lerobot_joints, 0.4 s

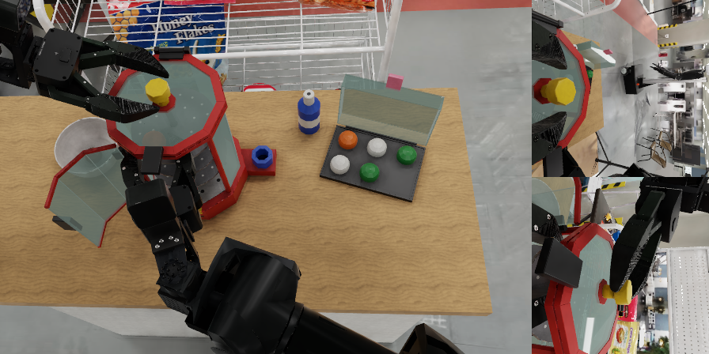R joints -27 -31 57 -120 -45 18 -47, 522 28 208, 93 31 -18, 31 -95 0, 46. L joints -64 25 -48 -62 31 12 -79, 564 1 282, -11 -92 -37, -99 12 0, 56. Camera 151 -204 851, 43 8 -90, 1 -100 -9
{"right_j1.pos": -26.5, "right_j2.pos": -30.9, "right_j3.pos": 57.3, "right_j4.pos": -119.7, "right_j5.pos": -44.6, "right_j6.pos": 18.3, "right_j7.pos": -47.1, "right_grip.pos": 51, "left_j1.pos": -64.2, "left_j2.pos": 25.3, "left_j3.pos": -48.1, "left_j4.pos": -61.5, "left_j5.pos": 30.8, "left_j6.pos": 12.2, "left_j7.pos": -78.8, "left_grip.pos": 62}

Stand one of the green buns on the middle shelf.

{"right_j1.pos": -17.8, "right_j2.pos": -42.0, "right_j3.pos": 59.2, "right_j4.pos": -132.3, "right_j5.pos": -41.3, "right_j6.pos": 14.2, "right_j7.pos": -51.3, "right_grip.pos": 53, "left_j1.pos": -64.2, "left_j2.pos": 25.3, "left_j3.pos": -48.1, "left_j4.pos": -61.5, "left_j5.pos": 30.8, "left_j6.pos": 12.2, "left_j7.pos": -78.8, "left_grip.pos": 62}
